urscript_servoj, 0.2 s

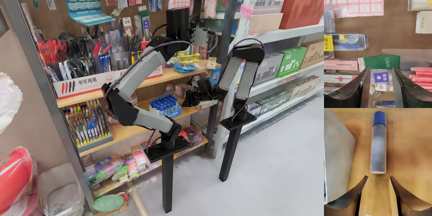R joints 42 87 11 50 17 21, 266 -43 39, 84 35 -42, 30 -94 -19, 27. L joints -82 37 71 -27 -48 99, 169 109 500, 83 -55 7, 10 2 -99, 28. Camera -519 521 604, 76 -39 -53, -46 -89 -1
servoj([0.7308, 1.5149, 0.1850, 0.8790, 0.3028, 0.3578]) # right
rq_move(176) # right
servoj([-1.4360, 0.6530, 1.2358, -0.4695, -0.8449, 1.7229]) # left
rq_move(172) # left

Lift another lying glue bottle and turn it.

servoj([0.7197, 1.5562, 0.2206, 0.9339, 0.2981, 0.3823]) # right
rq_move(177) # right
rq_move(175) # left
